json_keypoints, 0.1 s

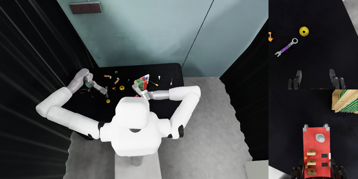R 325 -46 82, 20 13 -97, 54 -84 0, 60. L 379 341 173, 0 0 -100, -89 45 0, 69. Camera -193 4 1278, 48 0 -88, 0 -100 0
{"right": {"points": [300.8, -61.6, 198.5, 303.6, -12.1, 82.2, 346.9, -79.3, 82.1]}, "left": {"points": [379.4, 341.5, 293.3, 338.9, 361.4, 173.5, 418.8, 321.3, 173.2]}}

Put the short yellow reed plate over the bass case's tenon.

{"right": {"points": [318.6, -31.1, 207.2, 329.2, 3.7, 91.1, 354.8, -26.5, 91.2]}, "left": {"points": [379.4, 341.5, 293.3, 338.7, 361.4, 173.4, 419.0, 321.2, 173.1]}}
